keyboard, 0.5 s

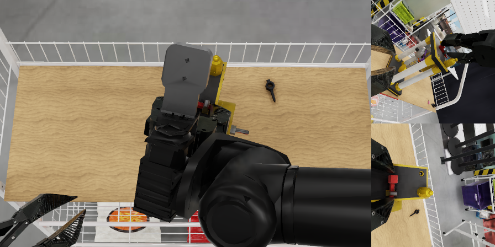R 14 777 320, 14 77 63, 98 -1 -22, 42. L -162 838 186, 76 20 62, 50 43 -75, 20. Camera 1025, 0 94 35, 100 0 0

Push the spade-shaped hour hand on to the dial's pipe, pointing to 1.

R> a5 r28 s22
